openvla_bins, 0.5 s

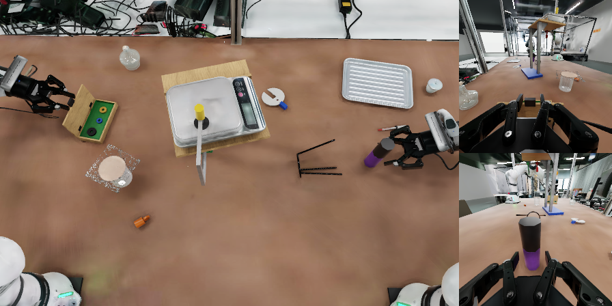R 498 3 1054, -90 26 35, -11 -90 41, 64. L -532 -170 1075, 95 29 14, -21 88 -42, 44. Camera 1023, -1 -42 -91

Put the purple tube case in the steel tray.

118 131 132 127 127 126 185 128 128 128 128 128 127 127
